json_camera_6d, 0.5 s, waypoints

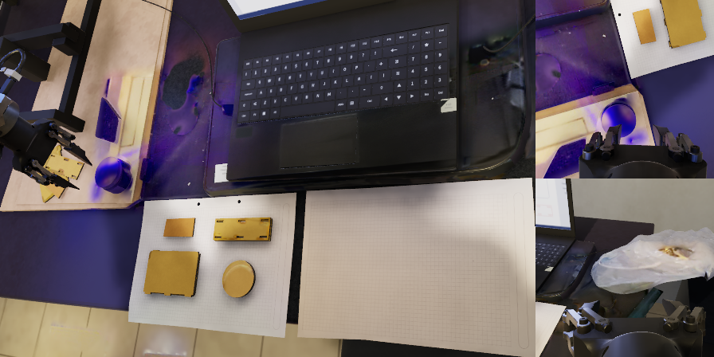R 396 20 416, 23 -57 79, 87 -25 -43, 89. L -320 -7 930, 42 43 80, -39 88 -27, 46. Camera 716, -48 -30 -83
{"right": {"position": [0.396, 0.020, 0.416], "rotation": [-0.443, -0.781, -0.441, 0.867, -0.248, -0.431], "gripper": 0.089}, "left": {"position": [-0.320, -0.007, 0.930], "rotation": [0.821, 0.200, -0.535, -0.390, 0.881, -0.269], "gripper": 0.046}}

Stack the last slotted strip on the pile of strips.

{"right": {"position": [0.396, 0.020, 0.416], "rotation": [-0.443, -0.781, -0.441, 0.867, -0.248, -0.431], "gripper": 0.089}, "left": {"position": [-0.383, -0.055, 1.017], "rotation": [0.824, 0.199, -0.530, -0.381, 0.888, -0.258], "gripper": 0.046}}
